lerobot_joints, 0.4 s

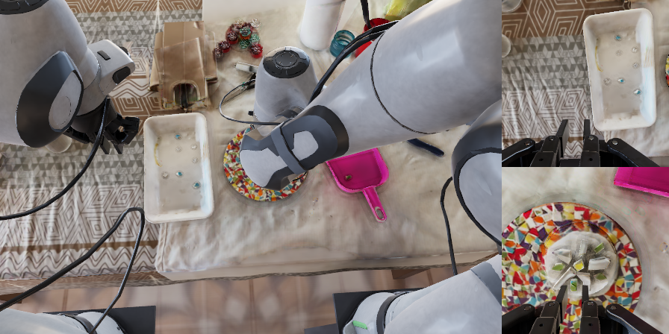R joints 21 7 9 -151 -3 158 91, 372 -87 52, 0 0 -100, -87 -50 0, 20. L joints -14 -29 1 -159 1 130 -12, 346 221 206, 0 1 -100, -5 -100 -1, 21. Camera -3 -2 863, 41 -5 -91, -6 -100 2
{"right_j1.pos": 20.7, "right_j2.pos": 7.0, "right_j3.pos": 8.5, "right_j4.pos": -151.3, "right_j5.pos": -2.6, "right_j6.pos": 158.3, "right_j7.pos": 91.1, "right_grip.pos": 22, "left_j1.pos": -14.1, "left_j2.pos": -28.7, "left_j3.pos": 1.0, "left_j4.pos": -158.7, "left_j5.pos": 1.1, "left_j6.pos": 129.7, "left_j7.pos": -11.6, "left_grip.pos": 24}

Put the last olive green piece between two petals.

{"right_j1.pos": 19.8, "right_j2.pos": 0.5, "right_j3.pos": 7.7, "right_j4.pos": -154.3, "right_j5.pos": -0.2, "right_j6.pos": 154.3, "right_j7.pos": 88.5, "right_grip.pos": 21, "left_j1.pos": -14.1, "left_j2.pos": -28.7, "left_j3.pos": 1.0, "left_j4.pos": -158.7, "left_j5.pos": 1.1, "left_j6.pos": 129.7, "left_j7.pos": -11.6, "left_grip.pos": 24}
